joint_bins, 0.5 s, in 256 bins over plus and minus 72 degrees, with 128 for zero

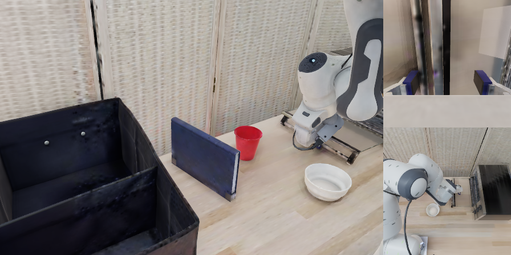R joints -12 32 -26 -131 -78 168 -91, 404 -320 36, -1 -50 -87, 0 -87 50, 79. Camera -93 517 560, 72 -48 -50, -54 -84 3

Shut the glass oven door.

127 120 129 124 134 124 119 254
